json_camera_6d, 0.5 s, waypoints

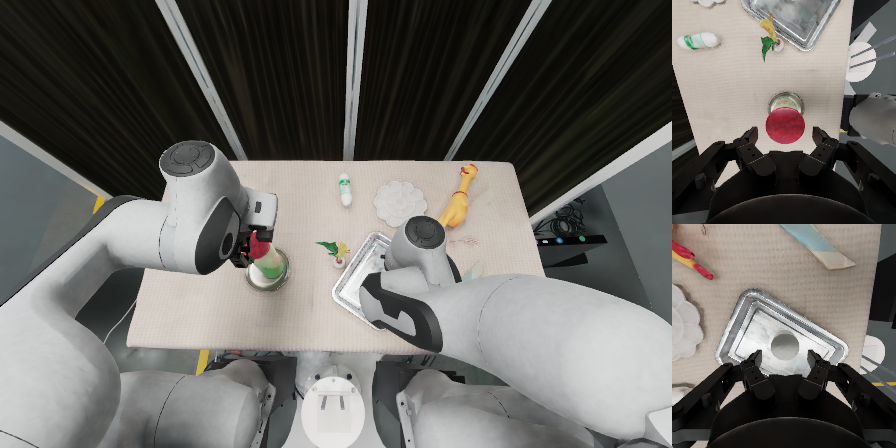R 152 142 814, -1 39 92, -6 92 -39, 72. L -194 41 686, 0 39 92, -5 92 -39, 85. Camera 882, 0 -40 -92
{"right": {"position": [0.152, 0.142, 0.814], "rotation": [0.998, 0.062, -0.019, -0.064, 0.917, -0.394], "gripper": 0.072}, "left": {"position": [-0.194, 0.041, 0.686], "rotation": [0.999, 0.045, -0.016, -0.048, 0.918, -0.393], "gripper": 0.085}}

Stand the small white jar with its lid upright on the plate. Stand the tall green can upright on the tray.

{"right": {"position": [0.155, 0.165, 0.863], "rotation": [0.998, 0.057, -0.024, -0.062, 0.914, -0.400], "gripper": 0.072}, "left": {"position": [-0.194, 0.063, 0.737], "rotation": [0.999, 0.047, -0.016, -0.049, 0.914, -0.402], "gripper": 0.085}}
